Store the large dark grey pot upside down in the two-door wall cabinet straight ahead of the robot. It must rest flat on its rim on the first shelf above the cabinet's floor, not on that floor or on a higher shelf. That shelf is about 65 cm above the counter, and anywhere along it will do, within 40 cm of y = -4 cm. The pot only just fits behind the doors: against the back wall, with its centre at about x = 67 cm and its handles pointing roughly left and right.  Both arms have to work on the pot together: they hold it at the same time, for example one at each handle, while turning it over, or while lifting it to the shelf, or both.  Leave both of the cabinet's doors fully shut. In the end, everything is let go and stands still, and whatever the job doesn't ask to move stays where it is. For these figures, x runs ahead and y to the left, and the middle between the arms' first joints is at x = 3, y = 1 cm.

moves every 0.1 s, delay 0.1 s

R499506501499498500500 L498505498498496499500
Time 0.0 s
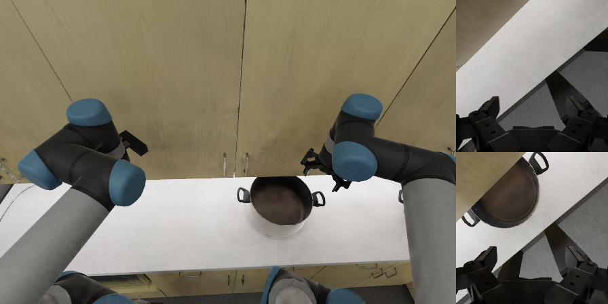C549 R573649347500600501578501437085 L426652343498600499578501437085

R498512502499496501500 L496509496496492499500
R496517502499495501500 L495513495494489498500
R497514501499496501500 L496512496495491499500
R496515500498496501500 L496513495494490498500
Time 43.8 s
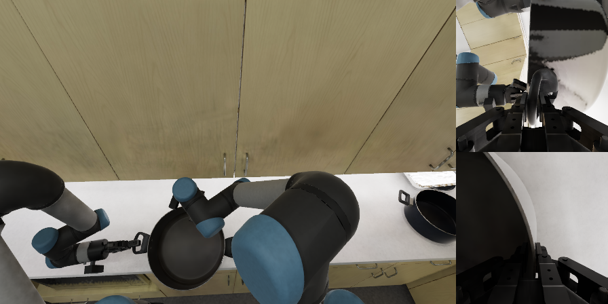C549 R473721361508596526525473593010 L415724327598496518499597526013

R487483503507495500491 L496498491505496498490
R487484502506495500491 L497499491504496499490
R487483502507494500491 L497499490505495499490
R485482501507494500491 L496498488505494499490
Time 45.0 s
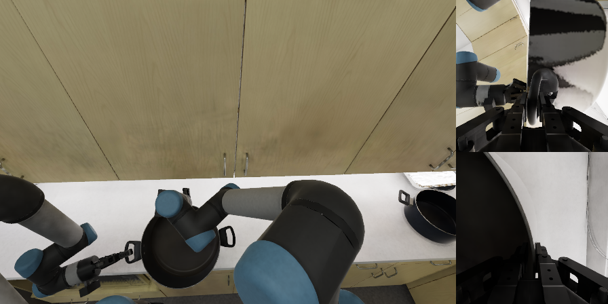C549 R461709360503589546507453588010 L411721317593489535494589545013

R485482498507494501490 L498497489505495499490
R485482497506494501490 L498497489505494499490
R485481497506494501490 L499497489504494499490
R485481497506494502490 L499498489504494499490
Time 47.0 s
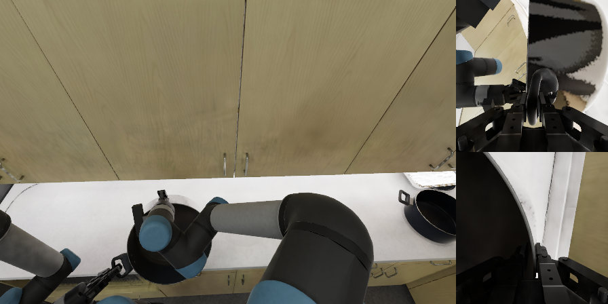C549 R444689352483570569484429568010 L408715302580476556475571566013

R488481493506494502490 L500495492505495500490
R490484494505495502491 L500496493504497500490
R491484493505496502491 L500496494503497500490
R490483492505495502491 L500496493504496501490
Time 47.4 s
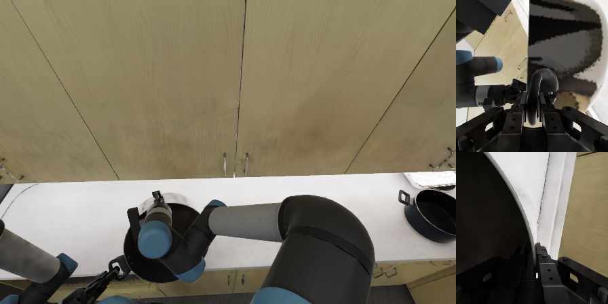C549 R441685350478566572481425563010 L407713300577474558471567568013

R489481492506494503491 L500495493505495501490
R488481492506494503491 L499494492505495501490
R489481491506495503491 L499494493505495501490
R491485493505496502491 L500496494504496501490
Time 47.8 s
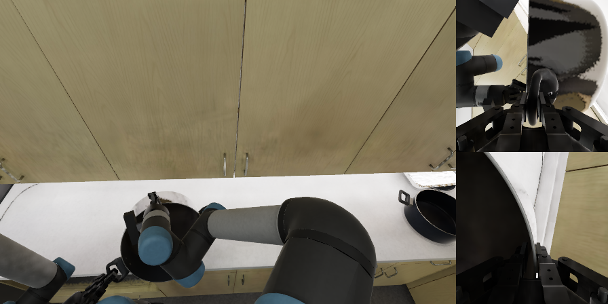C549 R439680348473561575479421557010 L407711297574472561466562570013

R491484493505496503491 L500496495504496501490
R490484492505495503491 L499495494504496501490
R489482491506494503491 L499494493505495501490
R490482491506494503491 L499493493505495501490
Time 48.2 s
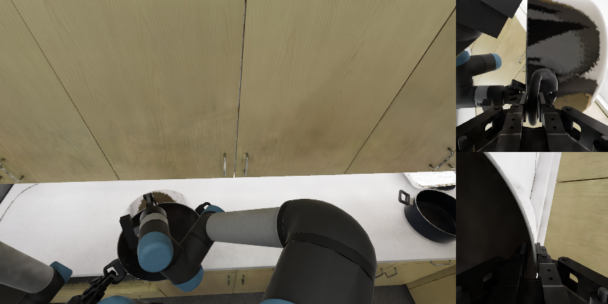C549 R436676345468556576478417551010 L407710295571470563461558572013

R490482491506494503491 L499493493505495501490
R493486493504496503491 L499496495503497501490
R492486493504496503491 L499496495504497502490
R492485492505496503491 L498495495504496502490
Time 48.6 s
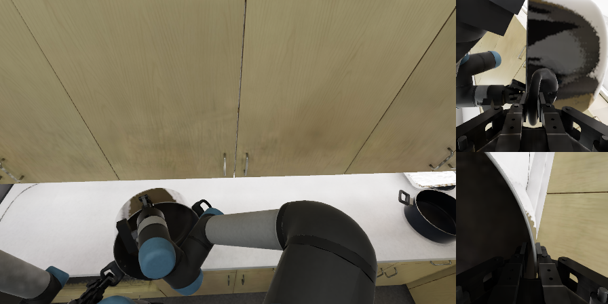C549 R434672343462551577477414545009 L406708294569468565456553572013

R490481490506494504491 L498493494506495503490
R490482490507494504491 L498493494506495503490
R491484492506495504491 L498494495505495503490
R491483491506495504491 L497493495505495502490
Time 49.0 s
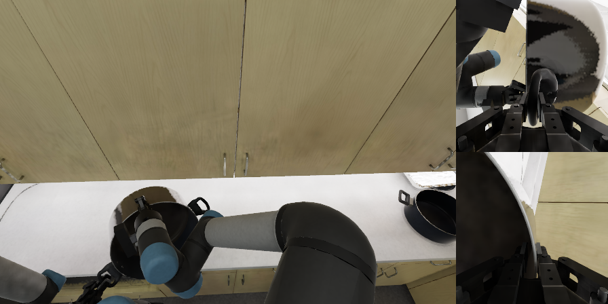C549 R431668340456544578478410538009 L405706292566466567450546573013

R492483491505495504491 L497492495505495502490
R491482490506494505491 L497491494506495503490
R491482490506494505491 L497492494506495504490
R492484491506495504491 L497494495505496503490
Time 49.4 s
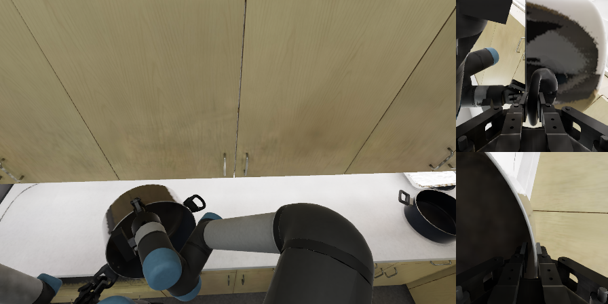C549 R429663338449537578480407531009 L404703290563464569444540572013

R491479488508494506491 L496490494507494504490
R489473485511492509491 L494485493509492506490
R488467482514490512491 L493480491510491508490
R489467482515490512491 L493479492510491508490
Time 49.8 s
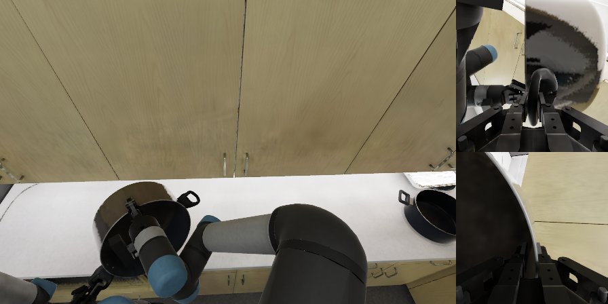C549 R426656334441525576485403520009 L402699288560462570436529571013

R492468483515491512491 L494479492509492508490
R494468484514492512491 L494479493509492508490
R496469485514493513490 L496478493508494507490
R498469485514494513490 L497477494509494507490
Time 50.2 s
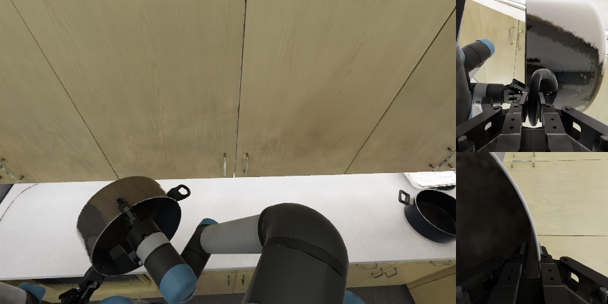C549 R424646328431503572498400502010 L400692285557460572426514566013

R500469485514494514490 L498477494508495507490
R502470486514495514490 L499477495508495507490
R504471486514495514490 L500478495508496507490
R506472486514496514490 L501478495508496507490
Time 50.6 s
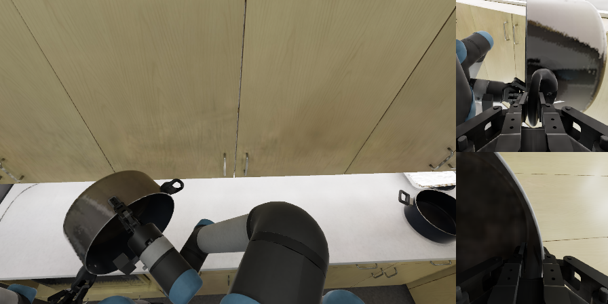C549 R424636323428480566515402487012 L399684284556458572421501562013

R508474486514496514490 L502479495508497507490
R510475486514496515490 L503479495507497507490
R512476486513496515490 L504480496507497507490
R513477486513497515490 L504480496507497507490
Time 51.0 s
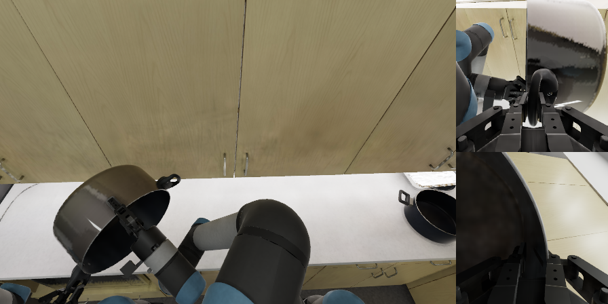C549 R427628319430457558533410472014 L400677282557457570419488558013

R514479486513497515490 L504481496508498508490
R515480486514498516490 L504482496508498508490
R515484487512498514490 L504485497507499508490
R514487489511498513490 L503487498507499507490
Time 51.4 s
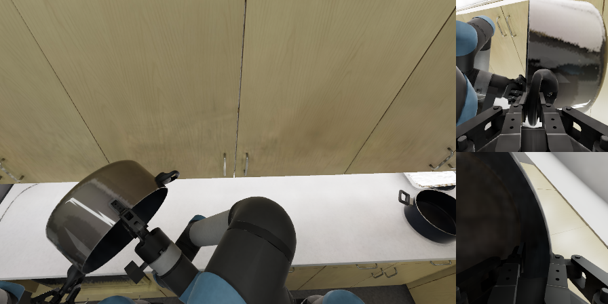C549 R433622314438437548549422461015 L401670281559457569419474553013

R512490490509498511490 L503489498506500506490
R512491490509498512490 L502490498506499507490
R513492490509499512490 L502490498506499508490
R513493490509499511490 L501491499506499508490
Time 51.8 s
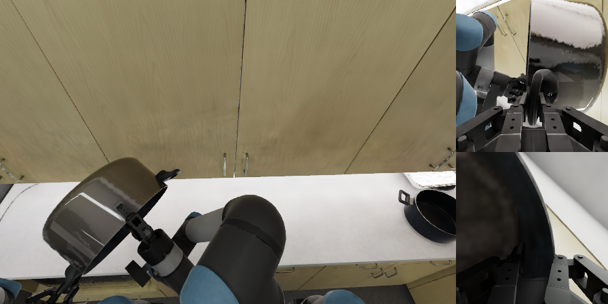C549 R437619311447425539560434454016 L402667281562458566421463549013

R513495491509498511490 L500491500507499508490
R514498491509498511490 L499491500507499510490
R513499492508498511490 L499492500507499509490
R513501492508498511490 L498493501507499510490
